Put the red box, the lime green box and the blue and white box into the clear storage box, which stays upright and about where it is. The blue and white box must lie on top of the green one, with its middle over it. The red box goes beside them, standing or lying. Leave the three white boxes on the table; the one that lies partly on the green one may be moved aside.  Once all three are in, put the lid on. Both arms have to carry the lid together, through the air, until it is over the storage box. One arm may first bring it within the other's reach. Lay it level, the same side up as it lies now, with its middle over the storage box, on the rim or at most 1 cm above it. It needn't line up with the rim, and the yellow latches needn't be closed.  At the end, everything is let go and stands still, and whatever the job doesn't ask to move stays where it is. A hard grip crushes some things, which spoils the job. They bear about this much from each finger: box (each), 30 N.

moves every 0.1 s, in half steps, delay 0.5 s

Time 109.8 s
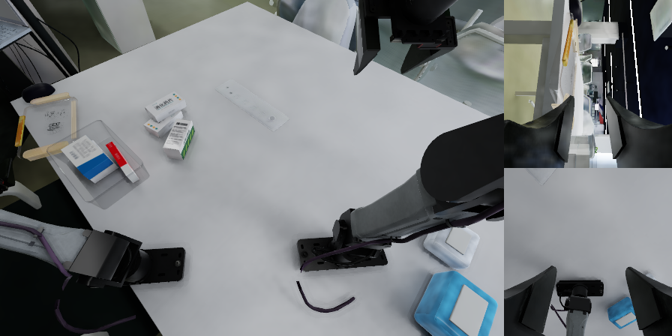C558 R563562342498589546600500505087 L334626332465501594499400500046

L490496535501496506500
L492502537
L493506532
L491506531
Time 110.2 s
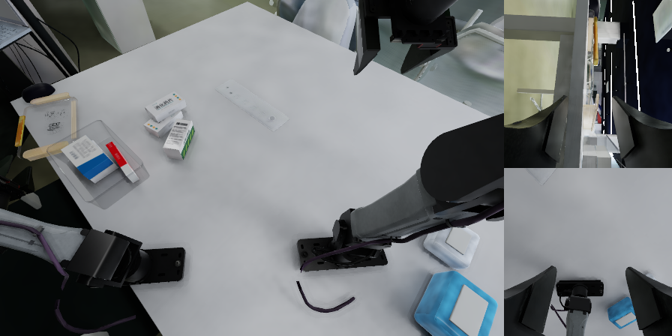C558 R563562342498589546600500505087 L336637334466502594496400501054

L494506526
L495508524499496494500
L495512522499496494500
L495514524498496492500
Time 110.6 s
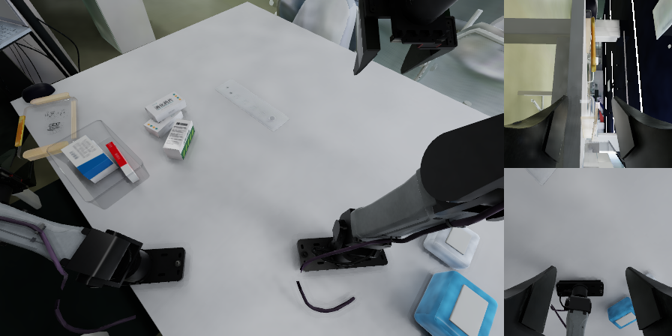C558 R563562342498589546600500505087 L335636339466501594499400500054

L496516526498496492500
L496516528496496491500
L497516521496496491500
L497516515496496491500
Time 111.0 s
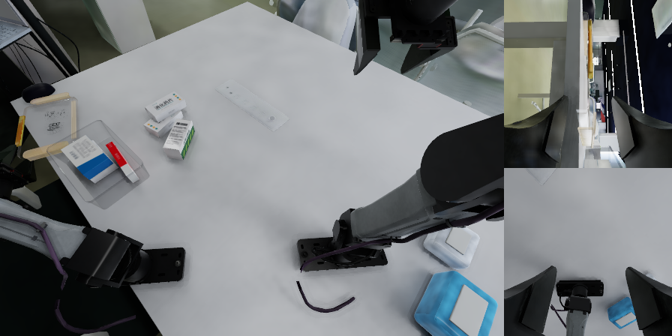C558 R563562342498589546600500505087 L334635343466499594501400500054

L496514509498496492500
L495514507498496492500
L498512509498496492500
L499512506496496493500
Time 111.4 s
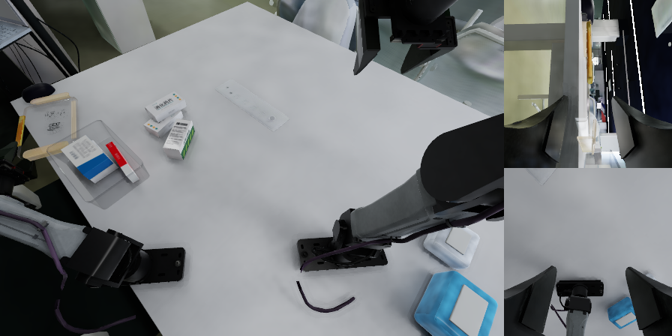C558 R563562342498589546600500505087 L334635345466499594502400499054

L501510506
L500506502
hold
hold
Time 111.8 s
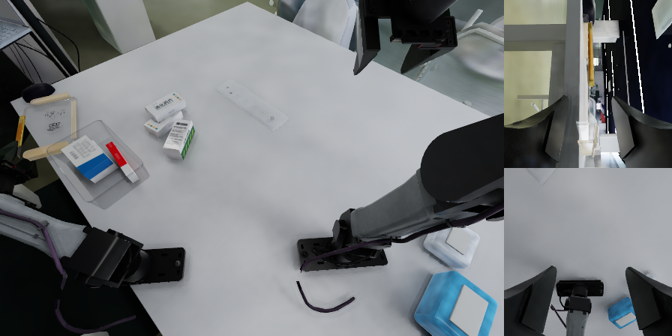C558 R563562342498589546600500505087 L333635346466499594501400500054

hold
hold
hold
hold
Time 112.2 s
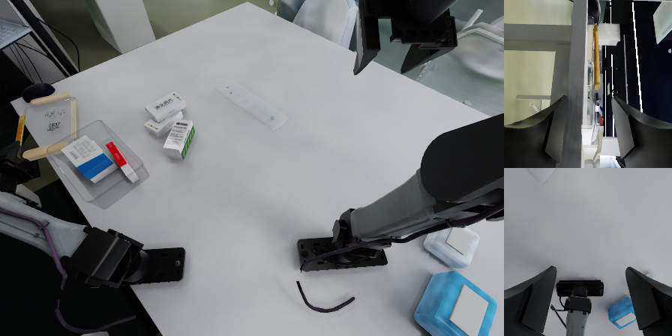C558 R563562342498589546600500505087 L333637347464502593498400501054

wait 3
L502496500
L500496500
L500496500
L500494500
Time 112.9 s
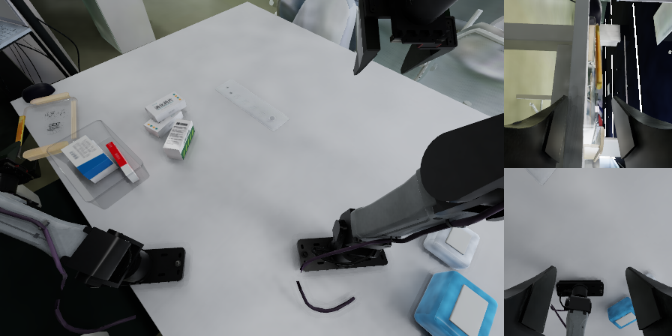C558 R563562342498589546600500505087 L333637347464502593497400501054

R500500500500500500468 L498494500501500504460
R500500500500500500468 L498494500501500504460
R500500500500500500480 L498494500502500502461
L498496500500500502484
L498500500500500500487
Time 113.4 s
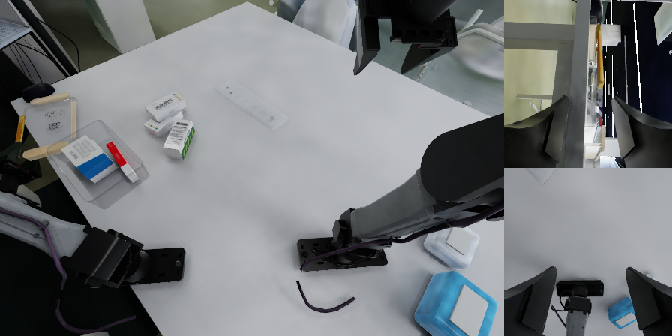C558 R563562342498589546600500505087 L333638347464503593497400501054

L498500500500500500487
L498500500500500500487
R470504505502500508500
R441508511504500518500
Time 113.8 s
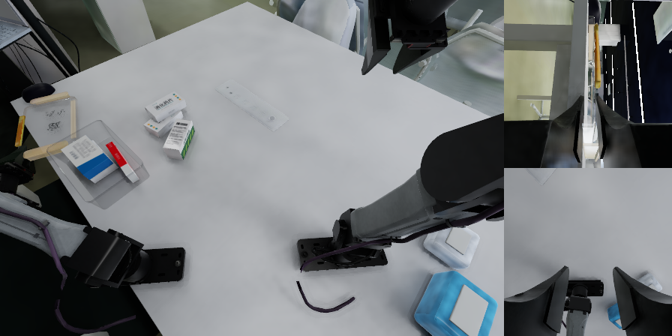C558 R563562342498589546600500505055 L333637347464502593498400501014

R437510512504500519500
R426510517508502525500
R418504519511504528500
R403502522513504532500
R424496519512504526500
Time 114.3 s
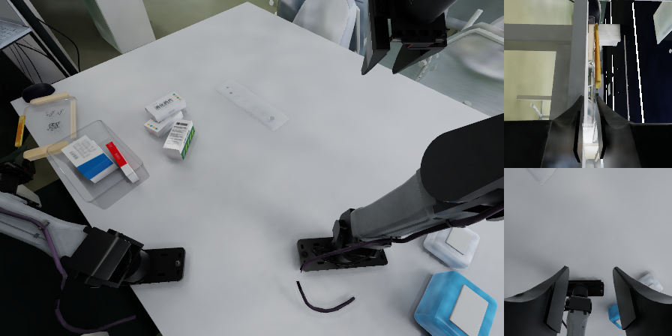C558 R562562342497589545600501505055 L333637347464502593498400501014

R425496521513506528500
R421498522511506530500
R404502522512502534500
R421496520511502530500
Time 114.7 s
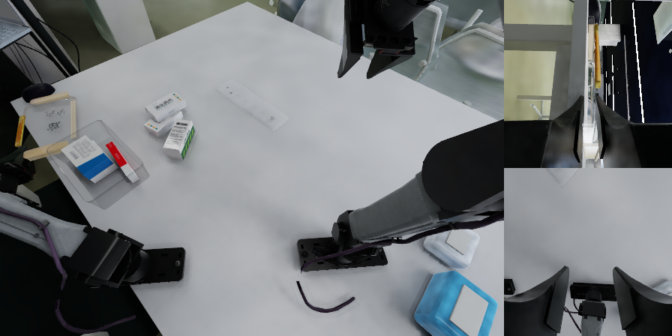C558 R551566344489589545599510507055 L333637347464502593498400501014

R421494522513504532500 L500490500
R416492526514504534500 L500478500
R401496525514502536500 L500470500
R419490523513502530500 L500468500
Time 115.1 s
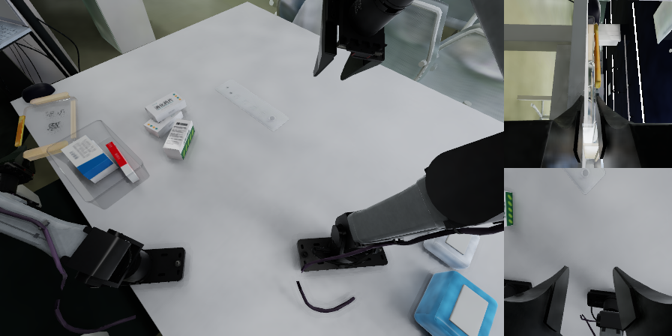C558 R540568346480586547598520506055 L333637347464501593499400501014

R418488525513504532500 L504450501
R414486526514504534500 L508434500
R401490525513502538500 L511418502
R419486523511502532500 L507422503
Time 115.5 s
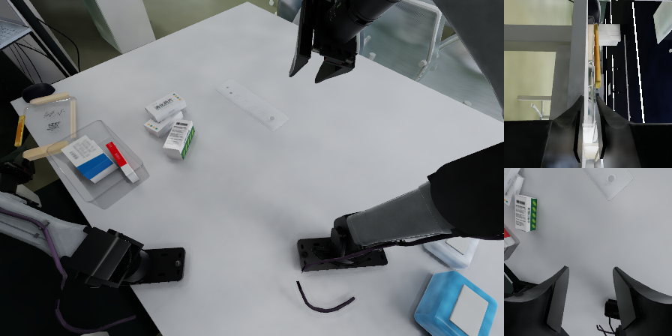C558 R528570348470582549595531506055 L333637347464502593498400501014

R419484525514502534500 L509412504503500505490
R412484528514502536500 L516406507
R400492527513502538500 L522396507
R417486523511502532500 L518406508
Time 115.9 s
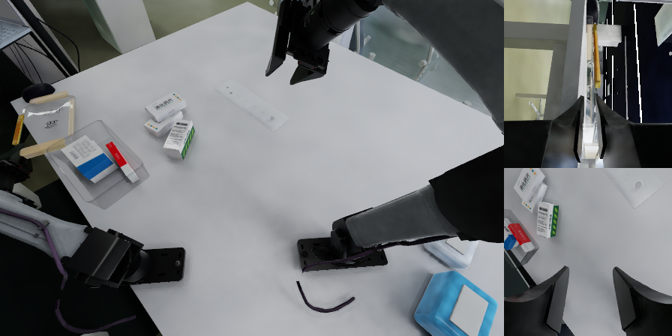C558 R517573351462577551591541507055 L333634347464504593495400502014

R416486529511502532500 L516404509
R411490533512502534500 L518410506
R399502533510500535500 L522406505
R416504529507502529500 L520418506
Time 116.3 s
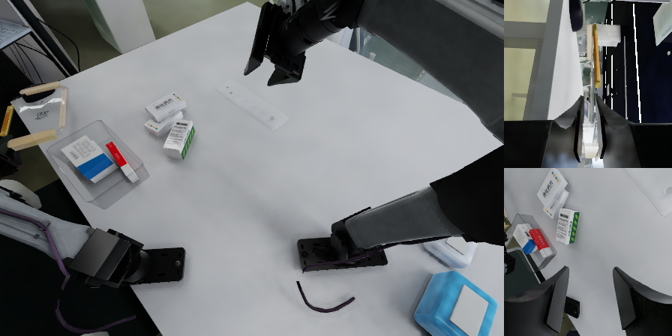C558 R505575353454570554586551507055 L334623347464503593496400502014

R417498531509502531500 L529420510
R413494534512504534500 L540426513
R401496533512504536500 L551426517
R421498530511504530500 L542432513
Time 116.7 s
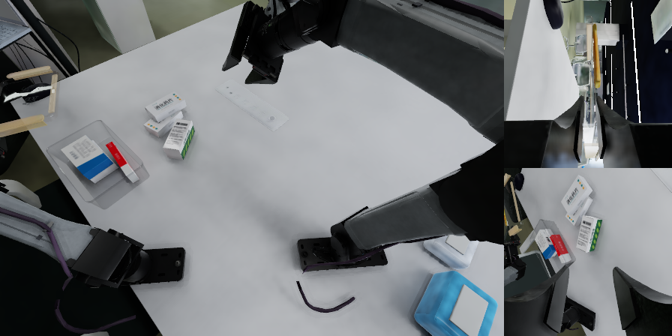C558 R495574354446562557579560509055 L335612348464502593497400502014

R421496532511504530500 L551448517
R420492537513506532500 L562474521
R408496536514506536500 L578490527
R424498528511506528500 L563484523
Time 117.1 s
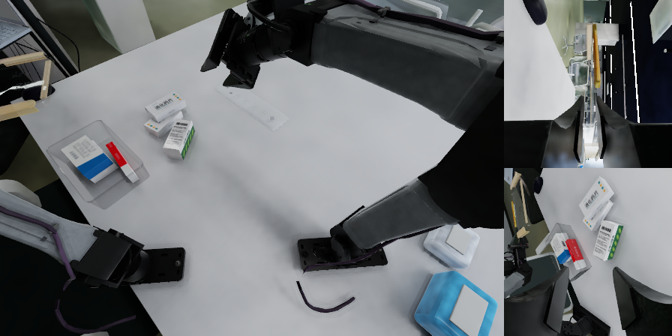C558 R481577357437554557570570511055 L338600350464503593497400502014

R427498529511506530500 L558472522506496509490
R422492534512508534500 L558464520507494513490
R410496535512508536500 L570466521509494512490
R427498529511506530500 L558460520509496514490
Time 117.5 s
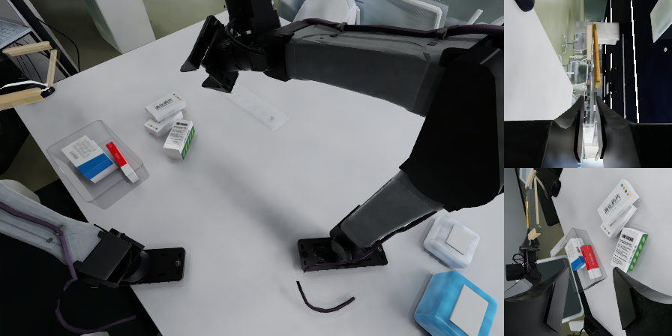C558 R471579359432546557563577513055 L345594353465503593497400502014

R427490529511506532500 L558456520512496516490
R424476534515508538500 L558454520512494518490
R413476534515508540500 L566456520514494517490
R422470528514506536500 L560454519514496517490
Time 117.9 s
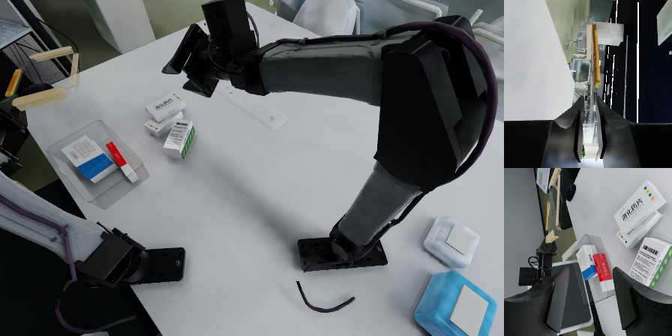C558 R457583362427536558553584515055 L356599358465509593491401506014

R432458528516506535500 L548452514514496517490
R443448529516506535500 L537450508516494517490
R447450529516506533500 L532448507516494515490
R452460523513506530500 L532450507516496515490
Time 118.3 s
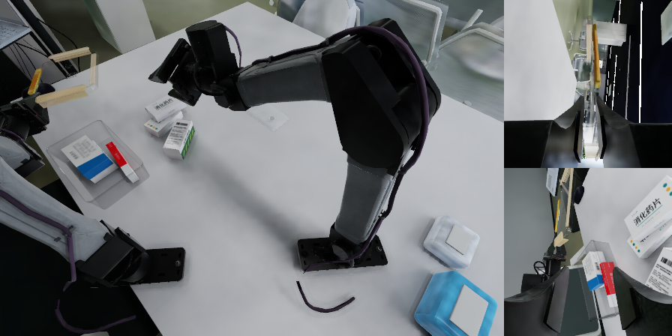C558 R446590364424529559545588515055 L367601362465511593491401508014

R459466518512506526500 L530450503516496515490
R465466516511506522500 L523448501516496515490
R469464517511506520500 L520448499516496515490
R471464517511504520500 L520448499516498515490
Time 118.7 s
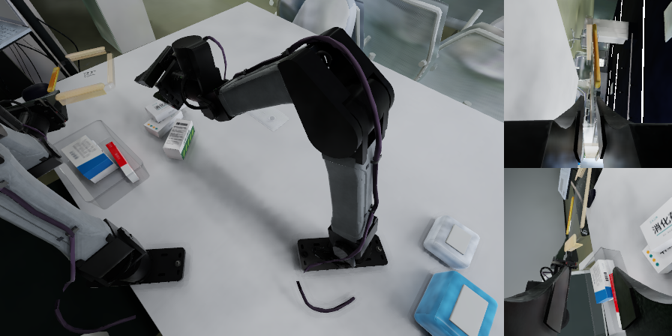C558 R437592366422520560536592517055 L375602366465511593492401509014

R473468516509504521500 L520448499518498514490
R473474514508504519500 L523448501518498514490
R476476512508504517500 L518448500518498514490
R481472508507504515500 L514448497515498513490
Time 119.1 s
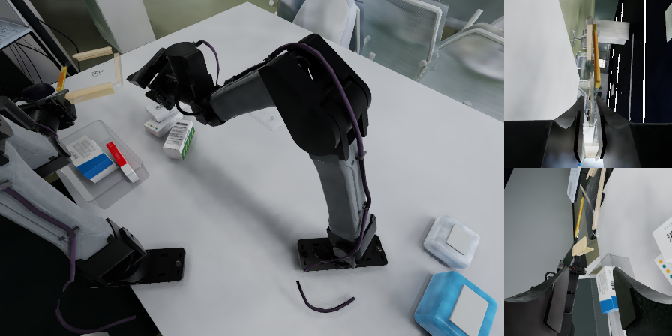C558 R432592367422514560531593518055 L379602368465511593492401509014

R486470509507504515500 L509448494515498513490
R488468511507504515500 L506448492515500513490
R490470510507504513500 L508450492515500513490
R490474509507504513500 L509452494515500511490
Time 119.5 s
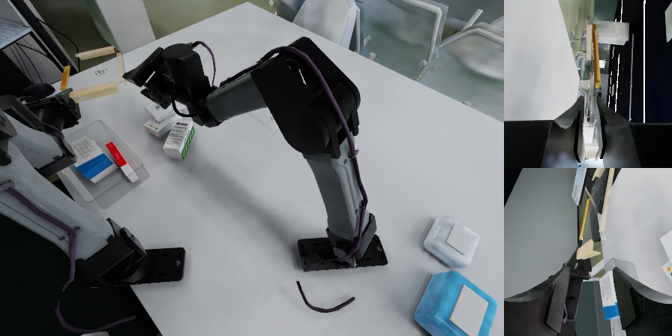C558 R429592368421510561528594520055 L381602369464511593493401509014

R491478506504504509500 L507454494515500511490
R495486503504502507500 L504462499512500509490
R497492503 L504476499510500506490
R500496502 L502490500
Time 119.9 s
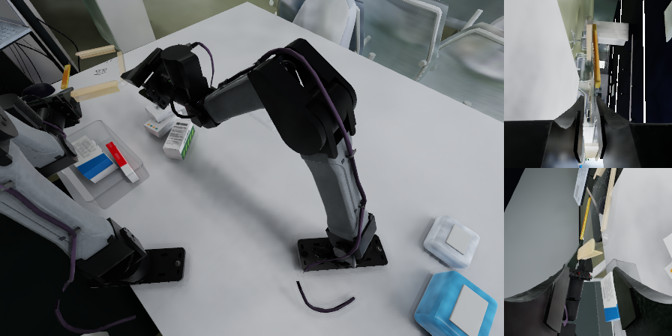C558 R428592368421509561527594520055 L381602369464510593493401509014

hold
hold
L498504500
L500506500
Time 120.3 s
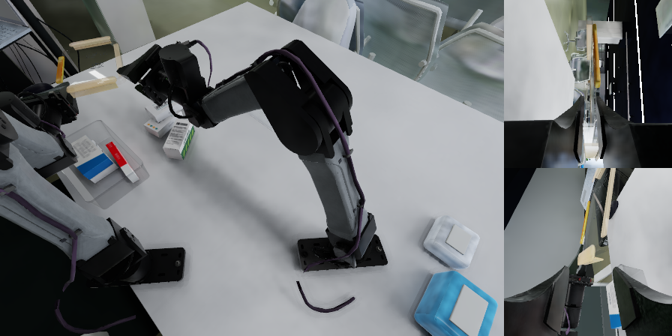C558 R427589369422504562522595522055 L382596368464504593498400503014

L500506500
L500506500
L500506500
L500506500
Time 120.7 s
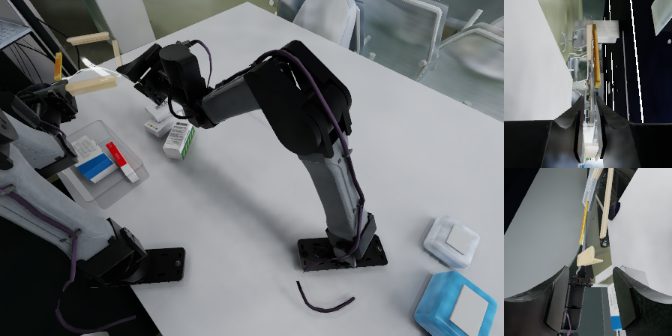C558 R427588369422503562521595523055 L382595368464501593500400501014

L500506500
L500506500
R493510506488500509500 L500504502
R486520509475500518500 L500504500
R477526516465500526500 L500504500
R475530518462500529500 L498504500
R468518524467500528500 L500504500
R465504528475500524500 L500504500
R474492520486500518500 L498504500
R475494518490500510500
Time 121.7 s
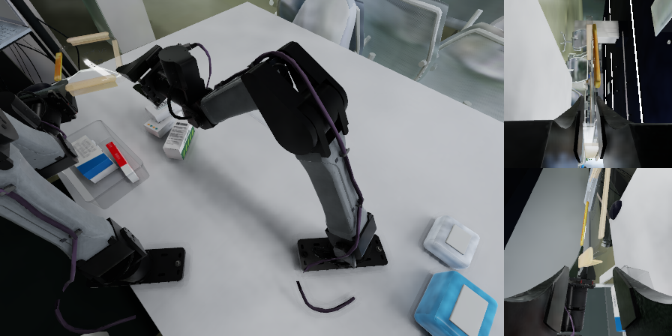C558 R425590370422503562517597516055 L383595368463501593499400501014

R477502518493500504500 L500504500
R476510520494500499500
R484522512493500495500
R488528511492500494500
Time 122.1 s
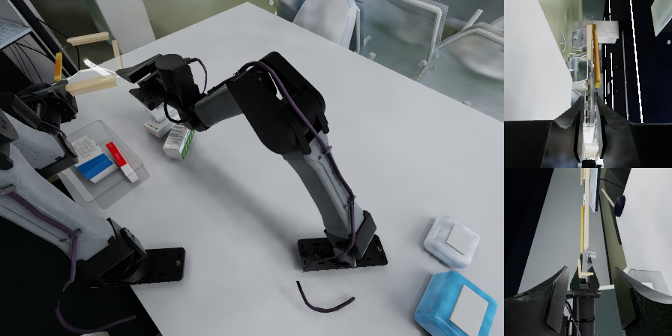C558 R421595374422504562507600502055 L383595368463501593499400501014

R486528511492500494500
R484526512494500493500
R484524512494500493500
R484524512494500493500
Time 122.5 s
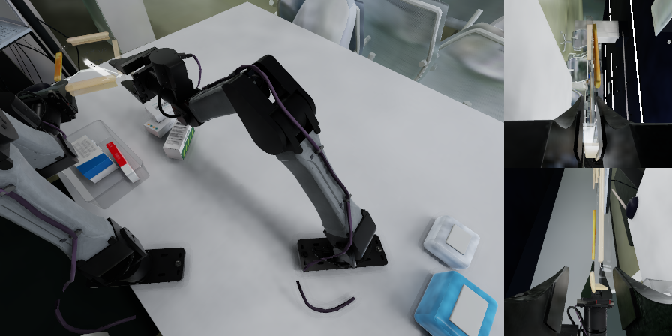C558 R417590377422499562500600501055 L383595368463501593499400501014

R486524511494500493500
R491526506494500493500
R497526503494500493500
R498526500494500493500
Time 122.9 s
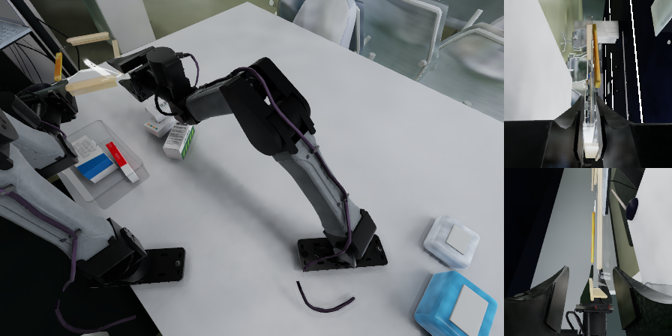C558 R415591379422499562500600501055 L383595368463501593499400501014

R498524500494500493500
R498524500494500493500
R498522500495500495500
R498514500
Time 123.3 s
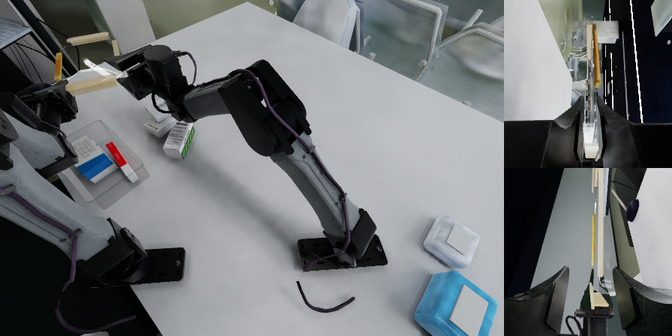C558 R413591380422499562500600501055 L383595368463501593499400501014

R498508500
hold
R500494500
R500494500
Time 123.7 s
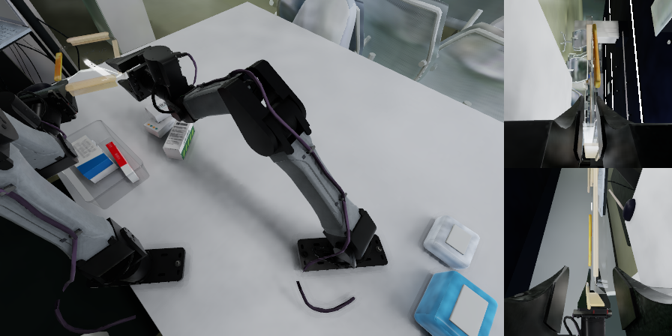C558 R413593380422502562502600499055 L383595368463501593499400501014

R500494500
R500496500
R500496500
hold
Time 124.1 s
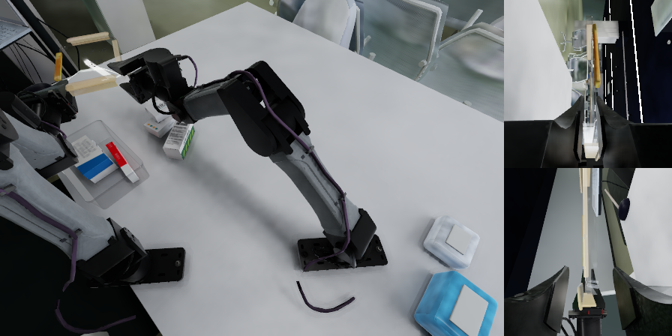C558 R413595380422504562503600497055 L383595368463501593499400501014

R500496500
hold
R500496500
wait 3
R500496500502500500460
R500496500502500500460
R500498500500500500461
R500496500500500500483
R500496500502500502486
R500496500502500502486
R500496500502500502486
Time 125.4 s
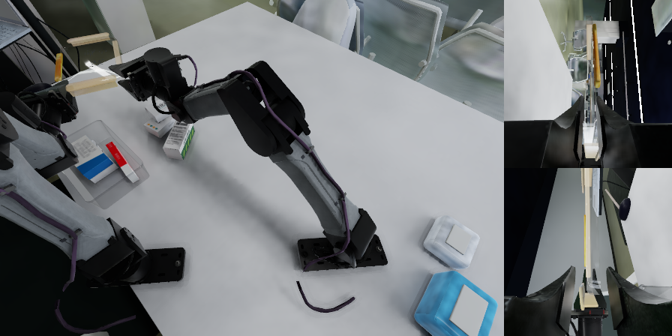C558 R413595380422504562503600497028 L383595368463502593499400501014

R500496500
R500496498
R504496481 L502500483
R506498464 L504502464
R510498436 L510502438
R513484415 L515486421503502505490
R520458407507502505490 L519458414510504508490
R521442405512504508490 L522438415515506513490
R519442430512504508490 L517438441515508513490
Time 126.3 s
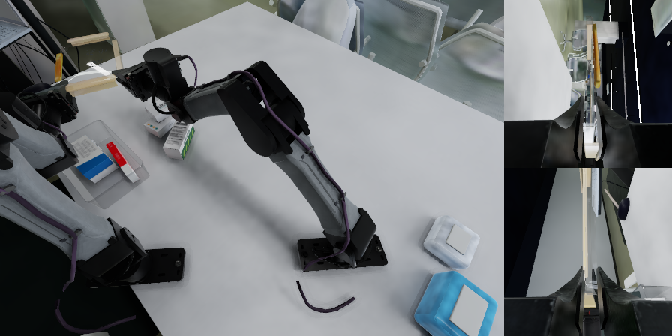C558 R413596380422505562504600497014 L383596368463503593497400502014

R519450430512504506490 L519448440515508511490
R521460423509502504490 L520456434512508509490
R522466433509502502490 L520462442510506508490
R521462430509502502490 L521458438510508510490
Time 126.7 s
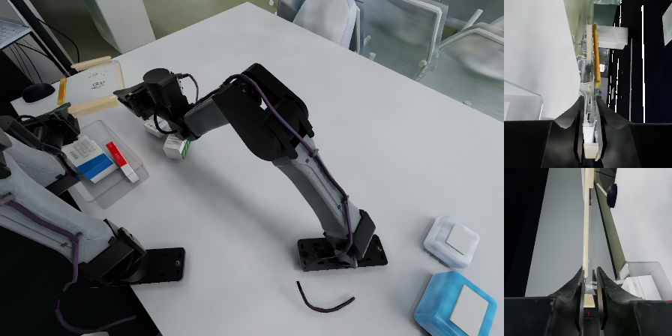C558 R414602368421509561506600493014 L384603355461510591493401508014

R524464425509502502490 L522460433510508510490
R522472433506502501490 L522468442510508506490
R523472429506502501490 L523468437510508506490
R524474425507502503490 L524468433508508508490
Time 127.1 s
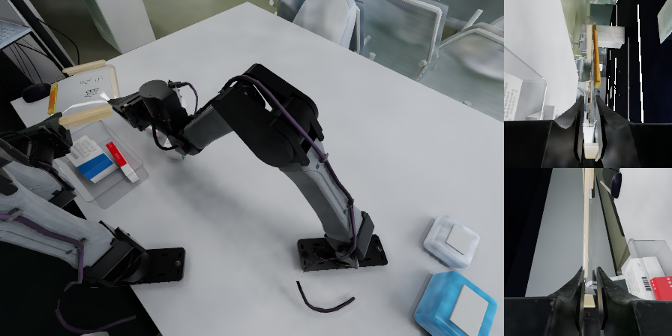C558 R415600356422507562505600494014 L385601343461508592494400506014

R524476433506502501490 L524472443508508506490
R524478435 L524472443508510506490
R525482439 L523478450505510505490
R526486435 L526480445505510503490
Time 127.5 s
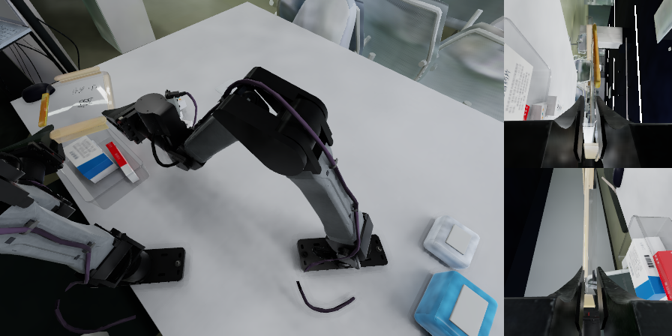C558 R416599346421506562504600496014 L387600333460506592495400505014

R522484454 L523480464505510503490
R522488462 L522484472504510501490
R523492464 L521488475504508501490
R522492462 L522488472504508501490
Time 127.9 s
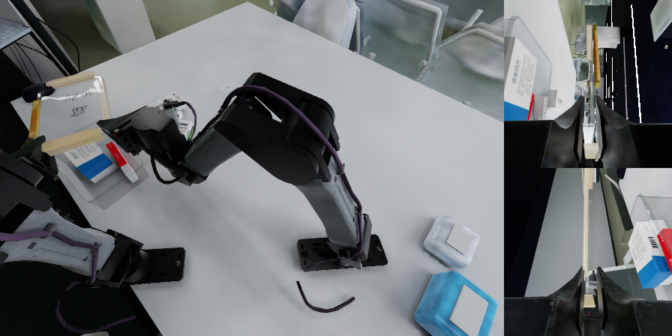C558 R417597337421504562503600497014 L388598324460504592497400503014

R521490466 L521486475502508502490
R520488471 L520482479502508502490
R520490473 L520484481502508502490
R520494473 L521490483502510500490
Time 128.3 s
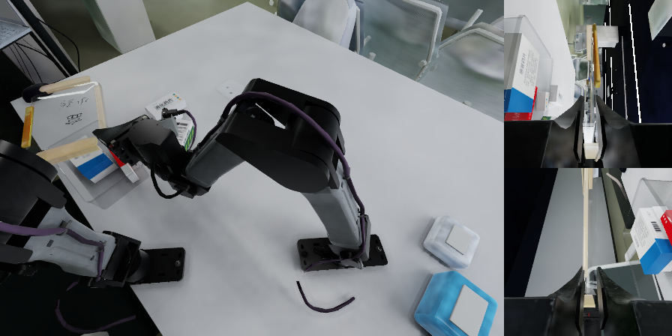C558 R419597329422503562502600498014 L389597316460502592498400502014

R520498473 L521494483502510498490
R519498477 L520494487502510498490
R519498483 L519494494502508498490
R518498490 L518494498502508498490
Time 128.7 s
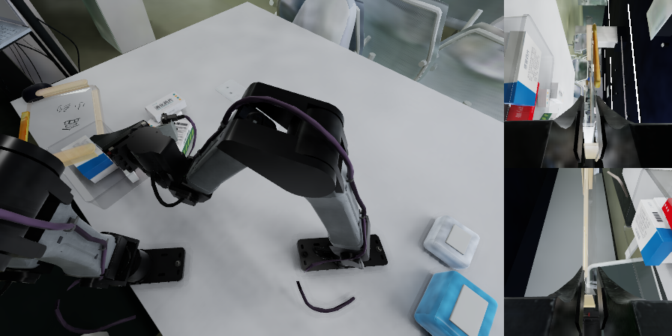C558 R419596325421502562501600499014 L389596312460502592499400501014

R519498492 L518494500502508498490
R519500492 L518494500502508498490
R515498493 L515494501502508500490
R507500494 L510494498
